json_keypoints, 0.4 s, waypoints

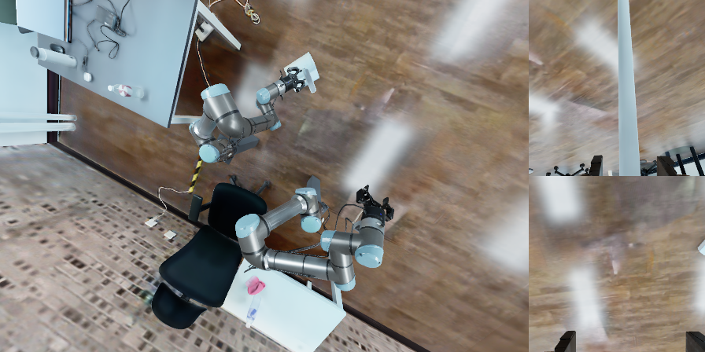R 383 -432 1109, 48 2 -88, -2 100 1, 88. L 671 151 702, 75 -35 -56, 51 84 15, 47. Camera 486 -67 1959, -36 7 -93, 51 -82 -26
{"right": {"points": [325.1, -434.2, 1213.9, 383.6, -485.8, 1108.1, 382.0, -378.2, 1109.4]}, "left": {"points": [581.8, 192.8, 769.4, 688.8, 179.0, 707.0, 654.2, 122.2, 696.7]}}

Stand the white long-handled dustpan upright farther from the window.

{"left": {"points": [588.2, 189.8, 764.1, 684.4, 158.6, 698.2, 671.2, 137.0, 694.2]}}
